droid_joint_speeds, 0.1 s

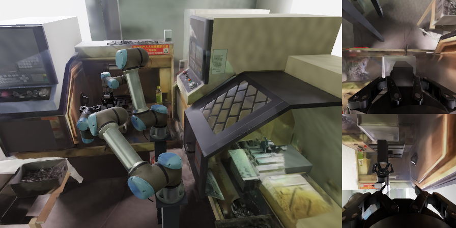R joints 214 -20 57 -218 -125 0, -507 499 515, 1 100 0, -100 1 0, 88. L joints 212 -71 110 -130 -90 33, -400 671 392, -1 0 -100, -100 1 1, 52. Camera -108 -1063 1223, 13 88 -47, 99 -14 0

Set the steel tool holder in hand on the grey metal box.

[0.00, 0.00, 0.00, 0.00, 0.00, 0.00, 0.00, -0.03, 0.05, 0.01, -0.06, 0.00, -0.03, 0.86]
